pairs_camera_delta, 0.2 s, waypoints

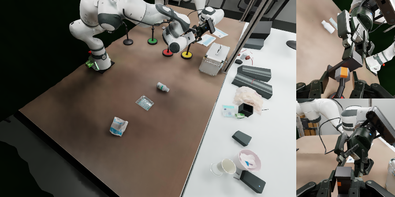R 341 -505 1007, 51 -53 68, 85 44 -30, 31. L 362 -513 1047, -77 63 -2, -57 -71 -42, 49. Camera 765, 1 -57 -82

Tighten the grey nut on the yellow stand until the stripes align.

R: position x=-1 y=-4 z=+5 rotation rx=+0.2 ry=-0.6 rz=-0.3 grip=-31 | L: position x=-2 y=-4 z=+0 rotation rx=+0.3 ry=+0.1 rz=+0.5 grip=-1
